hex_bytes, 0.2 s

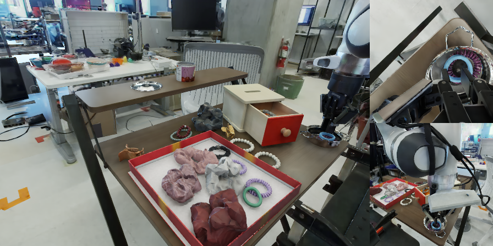R 448 292 573, 0 100 -2, -3 -2 -100, 23. Camera 336, 2 46 89, 100 -4 0

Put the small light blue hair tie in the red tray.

7FE80985A800800800BD8
